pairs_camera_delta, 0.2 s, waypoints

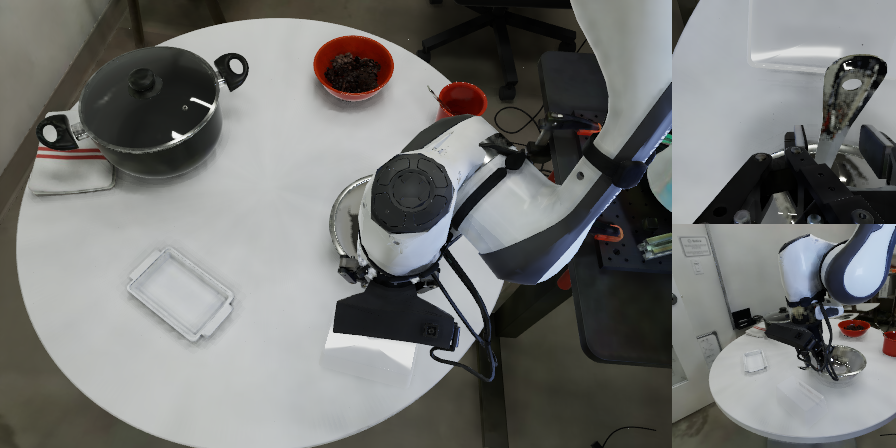R 72 92 746, 2 36 93, -99 -14 8, 45. Camera 814, 1 -46 -89

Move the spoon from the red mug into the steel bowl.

position x=+2 y=-24 z=-36 rotation rx=+0.6 ry=-0.5 rz=-0.8 grip=-9
